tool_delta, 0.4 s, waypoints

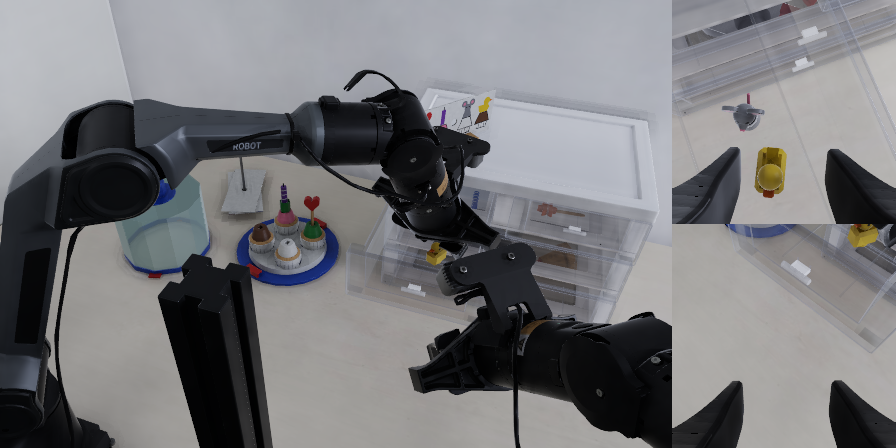R 124 449 367, -27 71 66, 93 0 37, 46. L 135 458 544, 33 88 35, 74 -1 -68, 44. Camera 657, 0 62 78, 100 0 0

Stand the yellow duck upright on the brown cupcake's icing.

R500500500500500500501 L492496513501495501501
